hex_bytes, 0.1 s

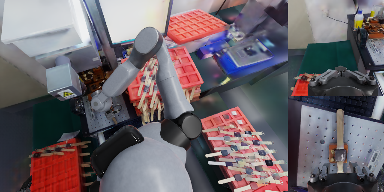R -270 863 293, -22 95 23, -82 -5 -56, 51. L -540 705 -109, -24 60 76, 95 -1 31, 0. Camera 1166, -1 92 40, 100 1 0

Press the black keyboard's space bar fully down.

7E57D27C58008008006FA800800800800800800FFF
